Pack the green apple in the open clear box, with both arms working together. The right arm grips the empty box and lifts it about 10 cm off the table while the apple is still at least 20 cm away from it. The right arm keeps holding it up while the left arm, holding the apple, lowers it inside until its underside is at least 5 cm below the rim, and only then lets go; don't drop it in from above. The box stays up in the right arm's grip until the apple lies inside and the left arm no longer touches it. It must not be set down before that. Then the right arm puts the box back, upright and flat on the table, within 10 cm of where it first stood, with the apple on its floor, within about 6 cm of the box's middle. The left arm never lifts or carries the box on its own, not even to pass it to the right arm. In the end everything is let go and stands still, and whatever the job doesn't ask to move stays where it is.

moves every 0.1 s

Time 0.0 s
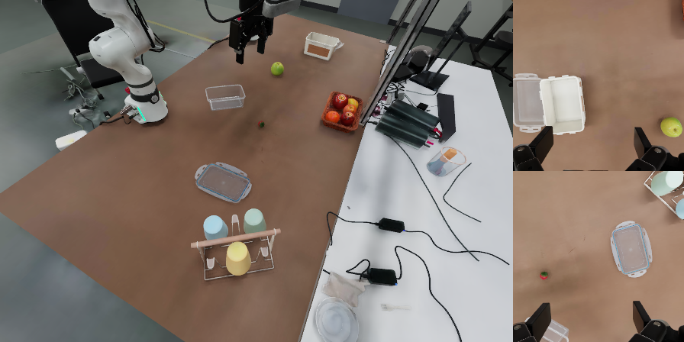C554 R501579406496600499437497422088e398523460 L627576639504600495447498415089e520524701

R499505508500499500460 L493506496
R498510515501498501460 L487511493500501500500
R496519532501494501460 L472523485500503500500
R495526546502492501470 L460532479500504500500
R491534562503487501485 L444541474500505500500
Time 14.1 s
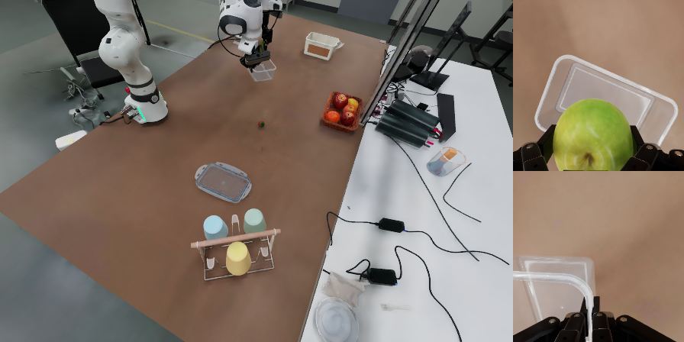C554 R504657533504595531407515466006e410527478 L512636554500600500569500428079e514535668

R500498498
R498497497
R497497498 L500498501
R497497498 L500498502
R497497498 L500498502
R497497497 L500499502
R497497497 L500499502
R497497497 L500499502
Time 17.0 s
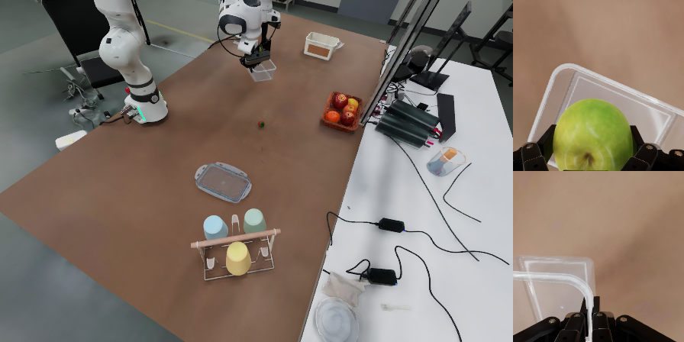C554 R503656532504595531407515466006e409527478 L512650558499600501569501427079e515536667

L501536490
L500528489
L500523489
L500516490
L500511491
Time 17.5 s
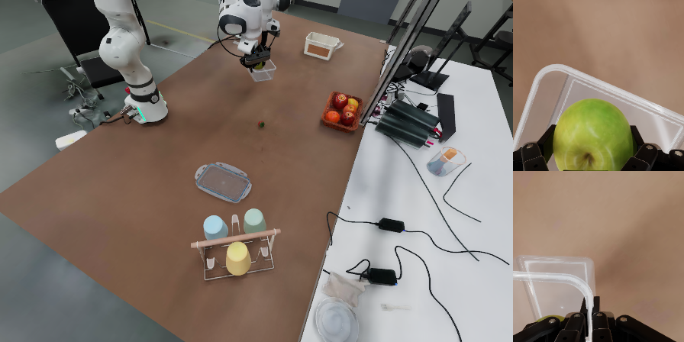C554 R503656532504595531407515466006e409527478 L512658558499600501569502427079e517539664

L500508491
L500506491
L500506491
L500506491
L500506492
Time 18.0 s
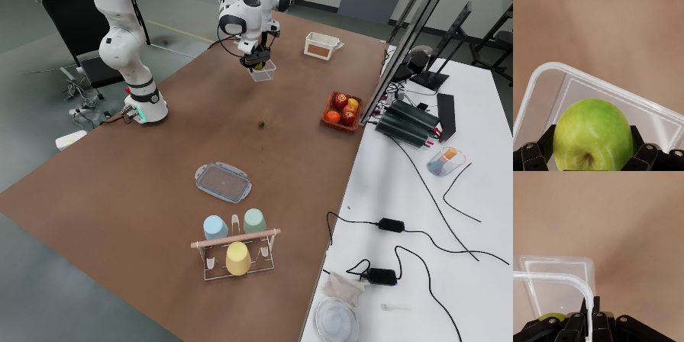C554 R503656532504595531407515466006e409527478 L512659557500600500569500428079e516539663

L500506494
L500504495
L501501496
L501499496
L501497497
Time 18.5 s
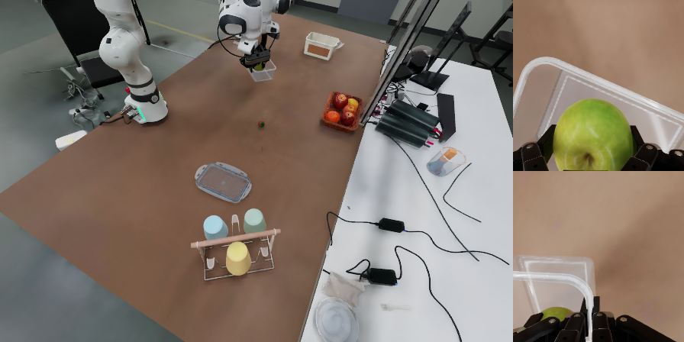C554 R503656532504595531407515466006e409527478 L512661555500600499569500428079e517540662

L500498499
hold
L499500502
L500500502
L500500502
L500500502
L500500502
hold
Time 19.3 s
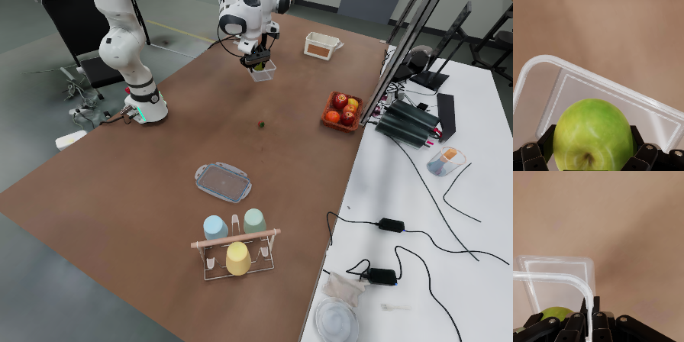C554 R503656532504595531407515466006e409527478 L512660555500600499569500428079e517540662

hold
hold
hold
hold
L500499500500500500514
L500499500500500500510
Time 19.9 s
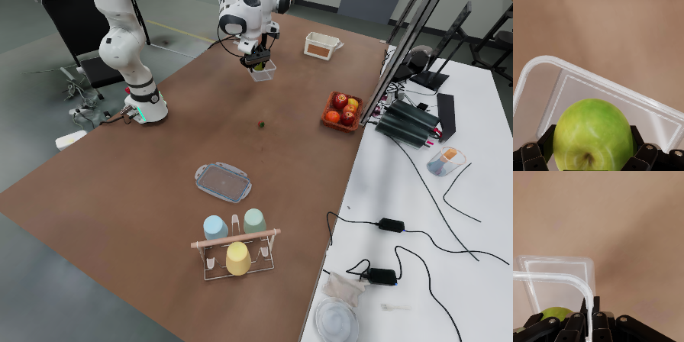C554 R503656532504595531407515466006e409527478 L512660555500600500569500428079e517540662

L500500500500500500510
L500500500500500500509
hold
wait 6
L500491501
L500481501
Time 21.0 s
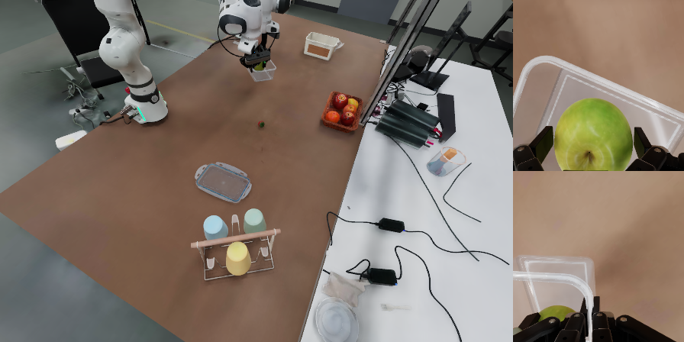C554 R503656532504595531407515466006e409527478 L512660555500600500569500428089e516540662

L500466501
L499453502
L497438505
L495428508
R496500493 L494430519
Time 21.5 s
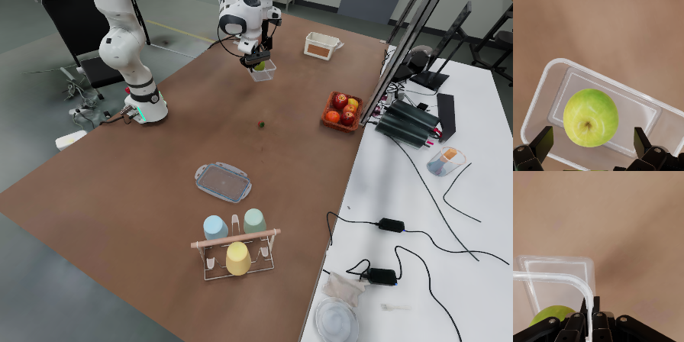C554 R503656532504595531407515466006e409527478 L513642554502600500570498429088e514536667

R491500485 L493436529500502503500
R486500476501490500493 L493452545500502503500
R480499469501481500493 L492465558500502503500
R477498467501471500493 L493480565
R476497468501465499493 L494488567
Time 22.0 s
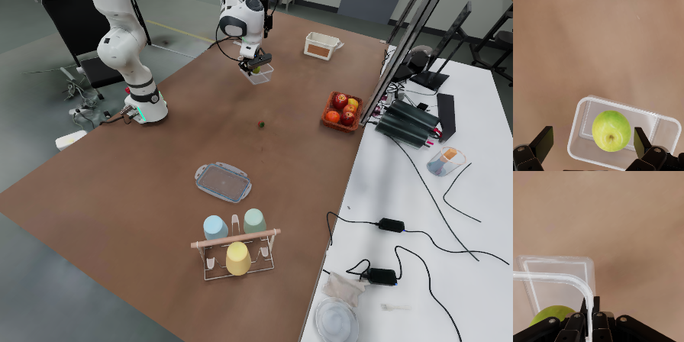C554 R500657523496595531416514447006e408526476 L511625567501600501569500428088e508527681

R478497471501461499493 L495493556
R480498474500459499493 L496496544
R483498475499458499493 L497499528
R486498476500457499493 L497501517497501502500
R487499476500457499493 L498503509497501503500
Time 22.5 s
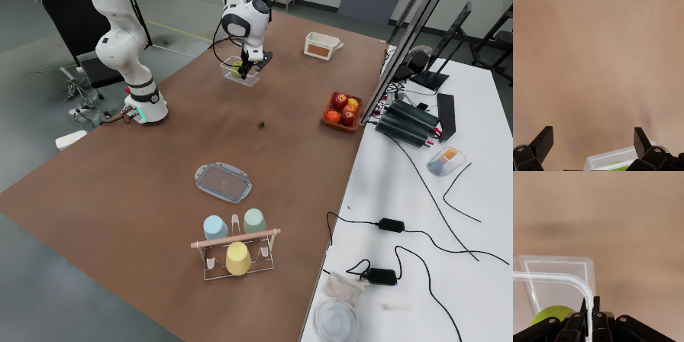C554 R492656513481595525455515412006e407526474 L510623579503600502569500428088e502523692

R488500476500457500493 L498503505497501503500
R488502475500457500493 L498503504497501503500
R489502475500458500493 L497502503497501503500
R489504476501462500493 L498501504498500502500
R489505476501466500493 L499499504
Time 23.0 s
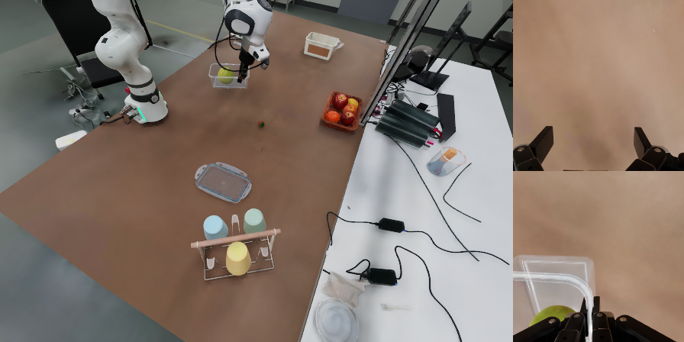C554 R487655503472595512506515401006e408526473 L510624580500600501569501428088e502522693

R490516478501476501493 L499498503
R490526480500483501493 L499498501
R492544485500490501493
R494560491500494500493
R498564497501497500493 L500501498
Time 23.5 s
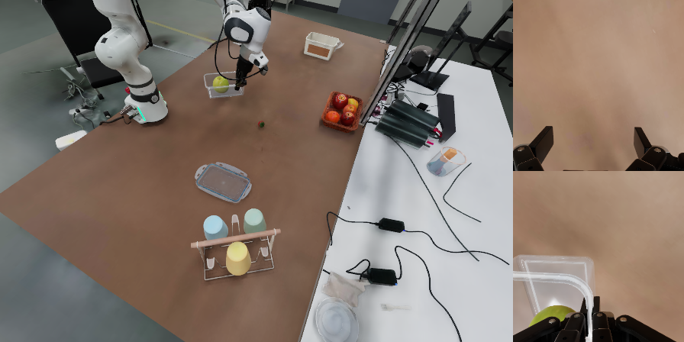C554 R484664497469595507523514404006e411527472 L510623581500600500569500428088e501522695

R499562500 L500502498
R500549501 L500502498
R502538501 L500502498
R502527501 L500502498
R503522501 L500502498
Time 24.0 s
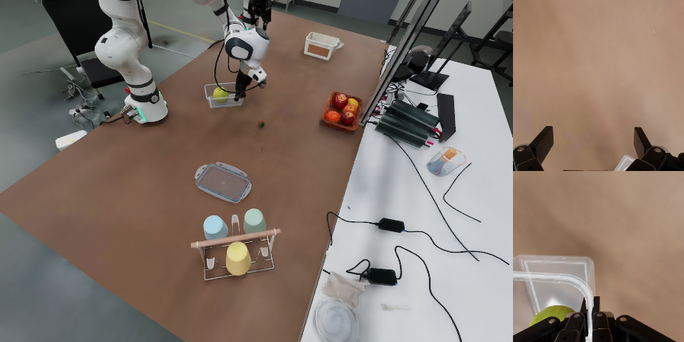C554 R483678496468594508523516404006e420532470 L510623581500600500569500428088e501522695

R503516502 L500502498
R503513502 L500501498
R503511502 L500501498
R503510502
R502509502
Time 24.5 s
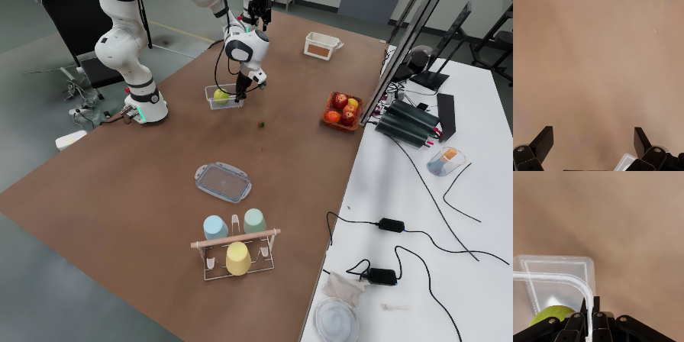C554 R483680496469595508524516404006e422533470 L510624581500600500569500428088e501522694

R501507502
R501504502 L500499499
L500498499
L500498499
hold
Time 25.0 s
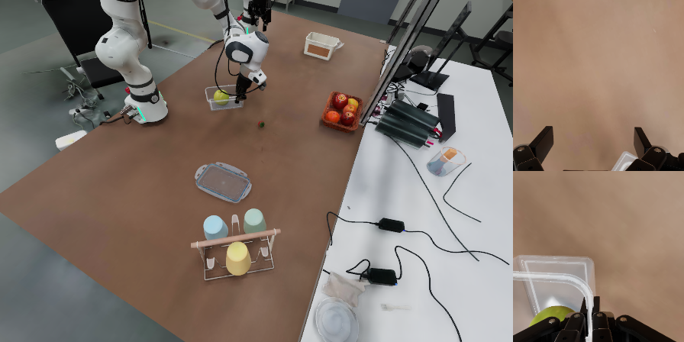C554 R483682497469595507525515404006e423533470 L510624580500600500569500428088e501522694

hold
hold
hold
hold
R500500500500500500535
R500500500500500500535
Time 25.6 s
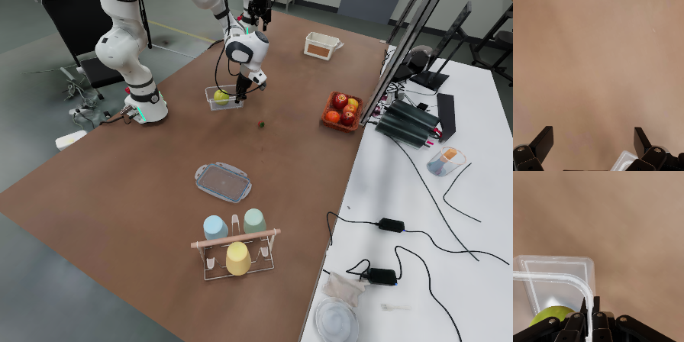C554 R484682497469595507525515404012e423533470 L510624580500600500569500428088e501522694

R500500500500500500535
R500500500500500500524
R499500499500500500511
hold
hold
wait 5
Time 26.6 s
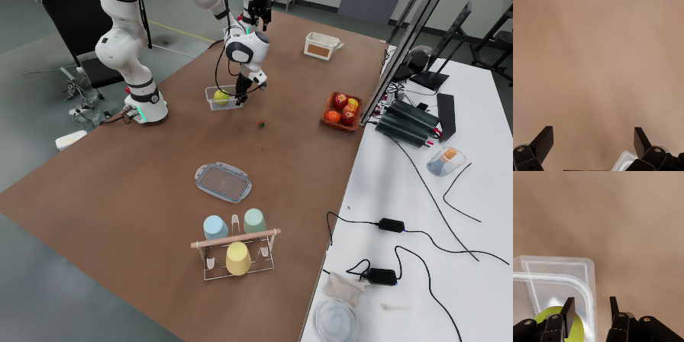C554 R484682497469595507525515404041e423533470 L510624580500600500569500428088e501522694

R501492499
R504484499
R508467497
R511451496
R510437496
R507429496
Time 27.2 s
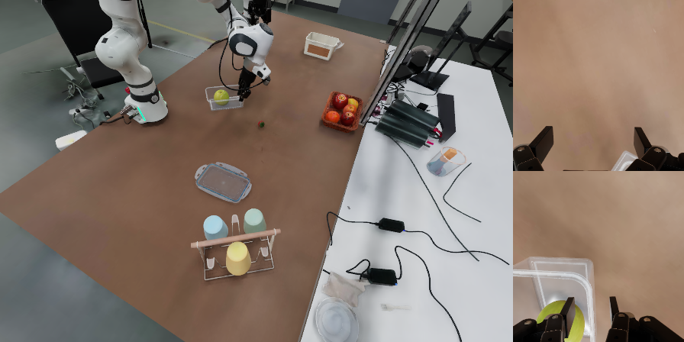C554 R489672496469595506525514404041e420531471 L510624580500600500569500428088e501522694

R502433498
R497441501
R494455503
R492466505503500501500
R492478505503500501500
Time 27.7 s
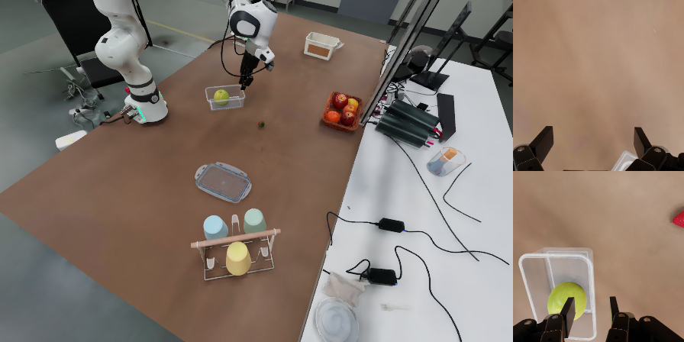C554 R490656494471596504525512404041e411527472 L510624580500600500569500428088e501522694

R492485506504500502500
R492489506504500502500
R493490506504500502500
R493490506504500501500
R493490506504500501500
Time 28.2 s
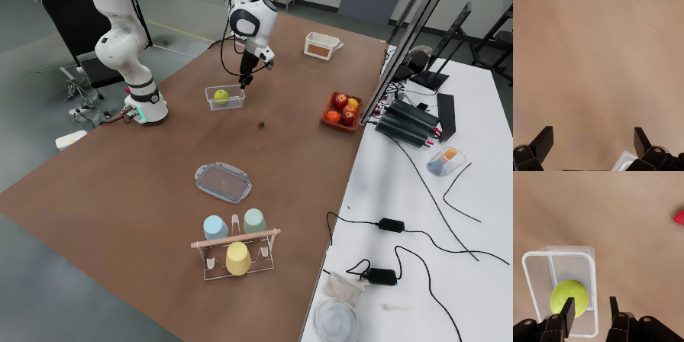C554 R490655495470595505524513404041e410526472 L510624580500600500569500428088e501522694

R494490504503500501500
R496492502
R497495501
R498498501
hold
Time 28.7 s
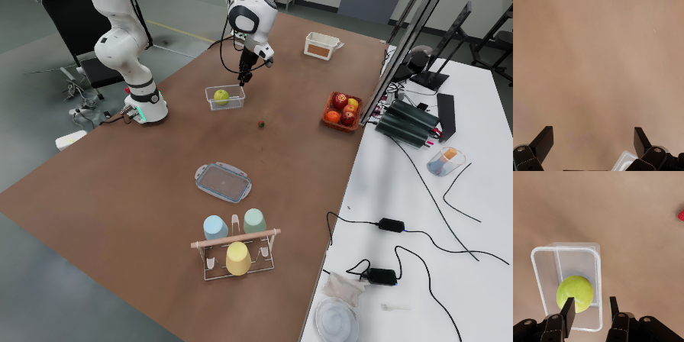C554 R489652496469595507524515404041e408526472 L510624580500600500569500428088e501522694

R499502500
R499503499
R499502499
R499502499
hold
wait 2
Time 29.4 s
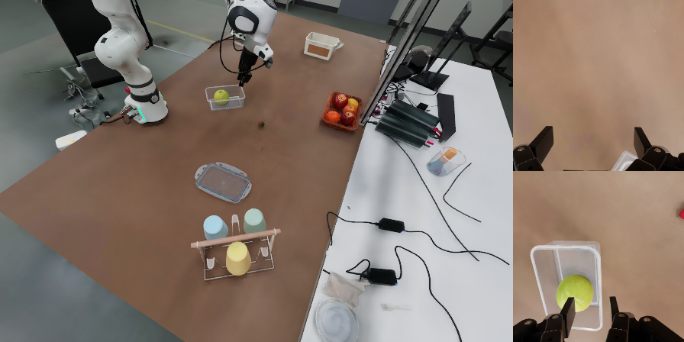C554 R488652496469595507524515404041e408526472 L510624580500600500569500428088e501522694

hold
hold
hold
hold
hold
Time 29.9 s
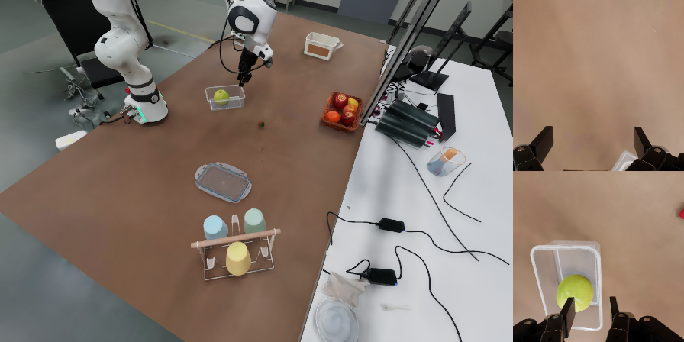C554 R488652496469595507524515404041e408526472 L510624580500600500569500428088e501522694

hold
hold
hold
hold
hold
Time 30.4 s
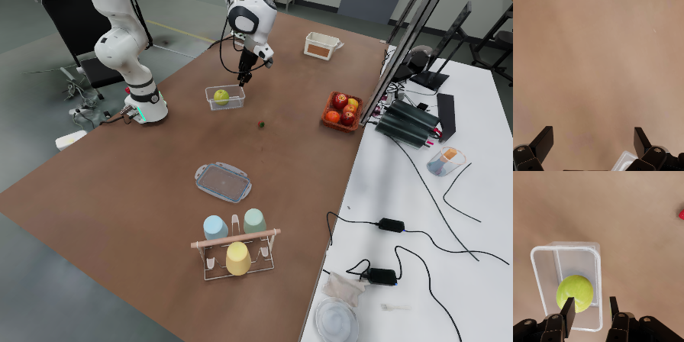C554 R488652496469595507524515404041e408526472 L510624580500600500569500428088e501522694

done
